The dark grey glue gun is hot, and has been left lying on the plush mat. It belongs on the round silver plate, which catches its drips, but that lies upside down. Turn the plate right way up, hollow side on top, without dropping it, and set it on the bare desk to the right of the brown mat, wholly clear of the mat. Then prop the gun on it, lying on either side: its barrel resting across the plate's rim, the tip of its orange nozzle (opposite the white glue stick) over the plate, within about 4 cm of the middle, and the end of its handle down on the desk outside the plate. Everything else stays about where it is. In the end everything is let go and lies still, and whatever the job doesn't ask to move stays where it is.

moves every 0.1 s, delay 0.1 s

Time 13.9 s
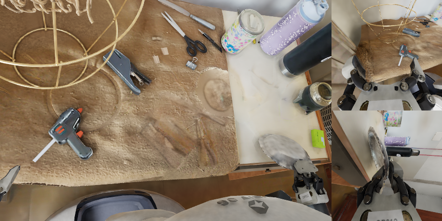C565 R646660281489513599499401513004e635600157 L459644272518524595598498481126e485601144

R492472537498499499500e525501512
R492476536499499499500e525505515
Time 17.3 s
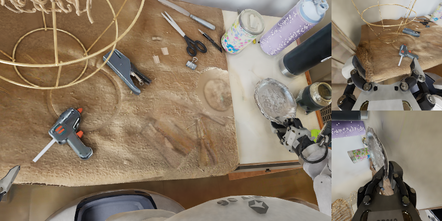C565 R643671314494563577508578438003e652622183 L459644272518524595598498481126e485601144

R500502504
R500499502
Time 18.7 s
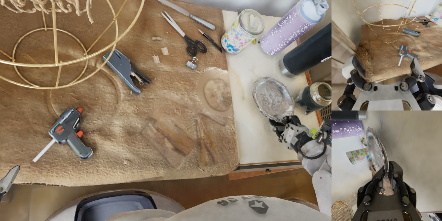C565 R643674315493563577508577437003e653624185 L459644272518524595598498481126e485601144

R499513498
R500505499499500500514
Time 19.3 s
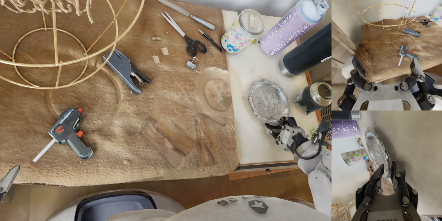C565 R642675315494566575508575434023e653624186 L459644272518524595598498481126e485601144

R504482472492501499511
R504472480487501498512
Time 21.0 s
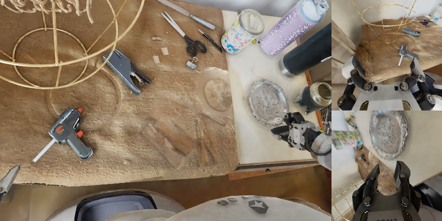C565 R633663309488579561536560429040e672605194 L459644272518524595598498481126e485601144

R478497499502482492500
R477496499503482493500e515474524
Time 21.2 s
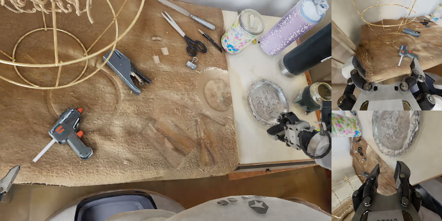C565 R629662308485579560549558435040e675600198 L459644272518524595598498481126e485601144

R477497499503482493500e513475525
R478498498502481492500
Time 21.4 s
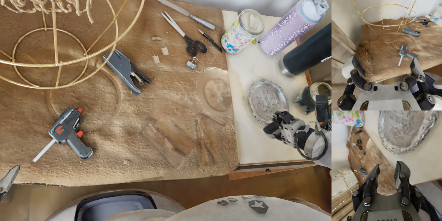C565 R622661309481578559563556446040e679594204 L459644272518524595598498481126e485601144

R477497498502481493500
R476497498503482493500
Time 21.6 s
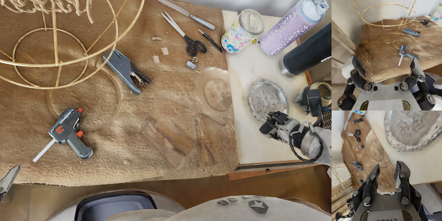C565 R618661308477579557573553456040e681591208 L459644272518524595598498481126e485601144

R476497498503482493500
R475498497503482493500
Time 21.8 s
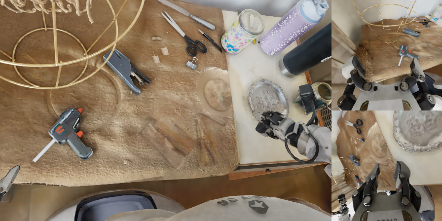C565 R614661308475579556579551465040e681590212 L459644272518524595598498481126e485601144

R475498497503482493500
R473498495502482493500
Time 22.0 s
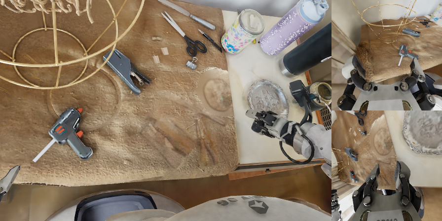C565 R607660307471579553587546479040e682587219 L459644272518524595598498481126e485601144

R473497495503482493500
R472498494503481493500
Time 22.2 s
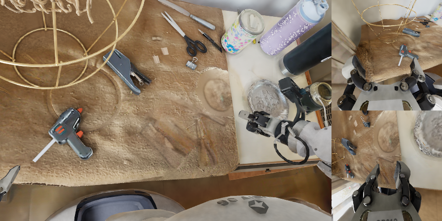C565 R602660306469580551591541492040e682585224 L459644272518524595598498481126e485601144

R468499492502484494500
R465499492502487495500
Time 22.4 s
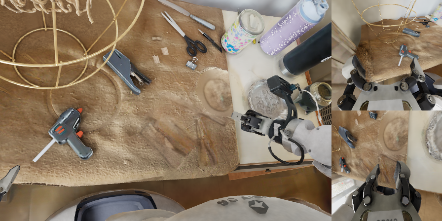C565 R595660305467581549593537503040e682583232 L459644272518524595598498481126e485601144

R463500489502488495500
R477501492501492497500
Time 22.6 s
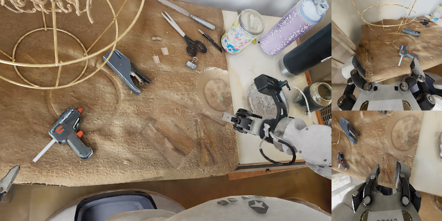C565 R588660304466581547594533511040e680581240 L459644272518524595598498481126e485601144

R476501491501492497506e490501524
R470501490501491496506e485502532
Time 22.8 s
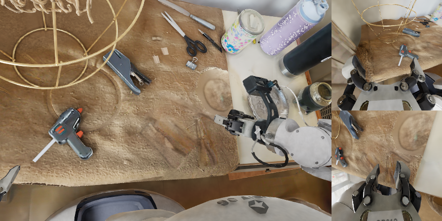C565 R584660302466582546594530516042e678580247 L459644272518524595598498481126e485601144

R462500487501488497500
R474500491501492498500
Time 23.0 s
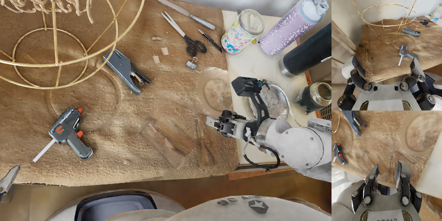C565 R576660300464583543593528524045e675580253 L459644272518524595598498481126e485601144

R476501492501493498500
R470502489501491496500
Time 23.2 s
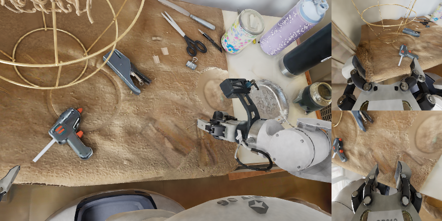C565 R573660299463583543592527527045e672580258 L459644272518524595598498481126e485601144

R465502488502490496500
R475501492502493498500
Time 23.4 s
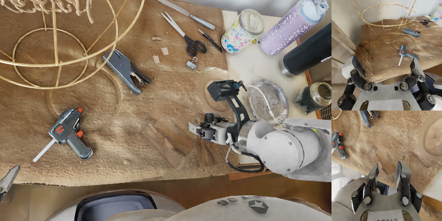C565 R567661296463584541591523534045e668580264 L459644272518524595598498481126e485601144

R476502491501493498505
R471502490501492496505
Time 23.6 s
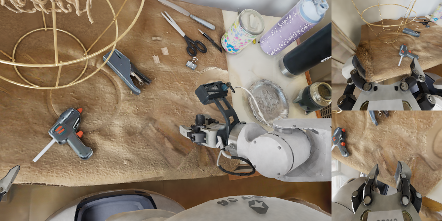C565 R562661295463584540590522539046e663580270 L459644272518524595598498481126e485601144

R465501488502490496500e460495531
R475500493501493498500e471492521
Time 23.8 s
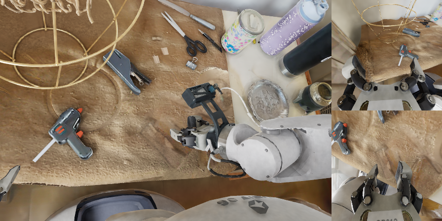C565 R555662292463585538588519544049e656580276 L459644272518524595598498481126e485601144

R477501494502493497500
R471502492502491496500
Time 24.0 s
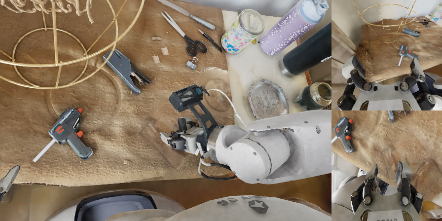C565 R550662290462585537585517549049e650579281 L459644272518524595598498481126e485601144

R465501487502489496500
R476501493501494498500
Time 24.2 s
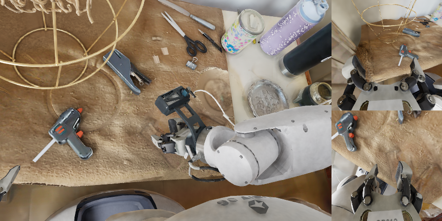C565 R544663288462586535582513556049e643579284 L459644272518524595598498481126e485601144

R476501492501494498506e465487511
R471502490501492496506e455481512
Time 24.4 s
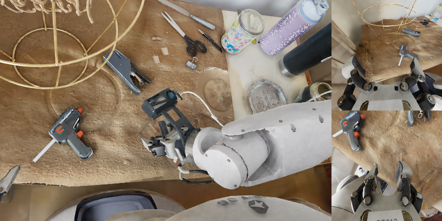C565 R539663286462586533580512559050e636578287 L459644272518524595598498481126e485601144

R465501491503489496500
R477501495502493497500
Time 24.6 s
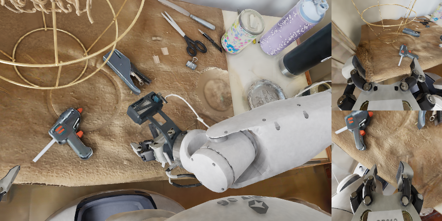C565 R532664284463587531576509565054e627575290 L459644272518524595598498481126e485601144

R476500494502493497500
R470501492502492497500e456480500
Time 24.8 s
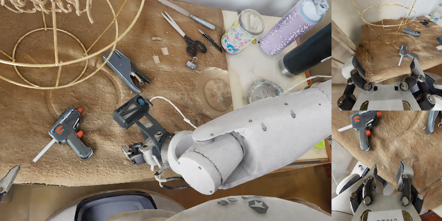C565 R528664282463588530572507569054e619573291 L459644272518524595598498481126e485601144

R465500491502491497500e451477497
R477500497503493497500
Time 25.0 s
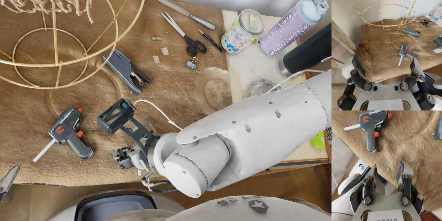C565 R519665279463589528566504575054e609569291 L459644272518524595598498481126e485601144

R481500497502495498506
R482500496501495498506
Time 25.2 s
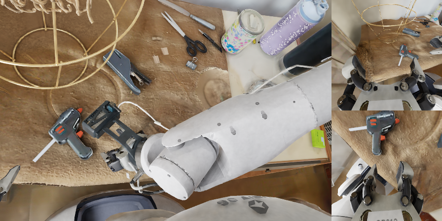C565 R516665278464589528564502577055e604567291 L459644272518524595598498481126e485601144

R482500496501495498500e473483491
R485499498502496499500e475481491
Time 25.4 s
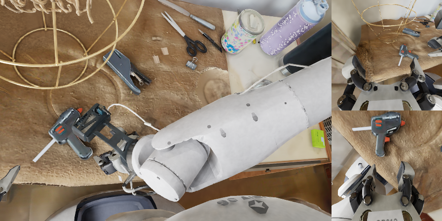C565 R512665276464590525561502579060e598564289 L459644272518524595598498481126e485601144

R489499501502497499500
R491500500501498499500
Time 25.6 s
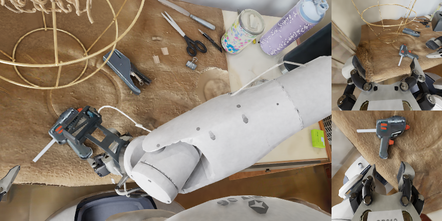C565 R509665276464590526558500581060e594562288 L459644272518524595598498481126e485601144

R492500500
R492500499501498499500e488491494
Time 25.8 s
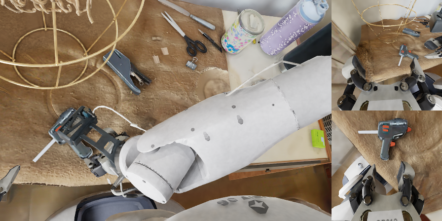C565 R508665276465590526558499581060e592561288 L459644272518524595598498481126e485601144

R492499499e487489493
R493499500501498499500
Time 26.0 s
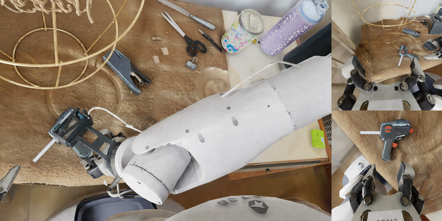C565 R506665275465590525556499583060e589560286 L459644272518524595598498481126e485601144

R495499501
R498499501
